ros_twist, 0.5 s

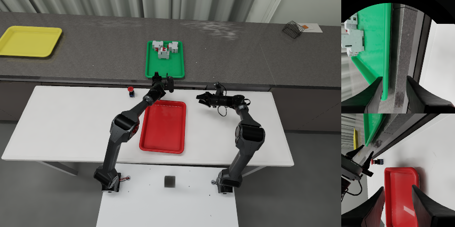R 440 -176 134, 38 79 -48, -4 -51 -86, 39. L 567 75 132, 81 3 -59, -59 -5 -81, 37. Camera -140 9 1001, 48 -1 -87, 1 -100 2

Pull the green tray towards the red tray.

right_twist: {linear: {x: 0.016, y: 0.019, z: -0.006}, angular: {x: 0.03, y: 0.00, z: 0.00}}
right_gripper: {position: 0.038}
left_twist: {linear: {x: 0.014, y: -0.008, z: -0.006}, angular: {x: 0.03, y: -0.01, z: -0.02}}
left_gripper: {position: 0.037}
